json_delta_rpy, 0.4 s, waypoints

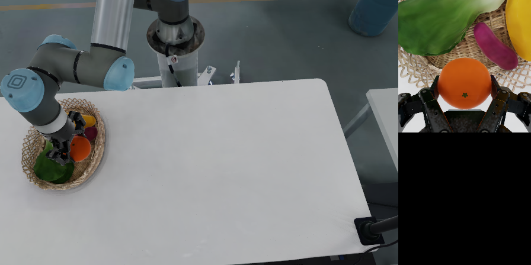R 617 -21 93, 0 1 -100, -99 -13 0, 73. Camera 801 438 864, -43 -18 -89, -38 92 0

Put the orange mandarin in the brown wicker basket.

{"arm": {"position": {"x": -0.1, "y": -1.5, "z": -45.9}, "rotation": {"roll": -0.1, "pitch": 0.1, "yaw": -0.1}, "grip": 0.44}}
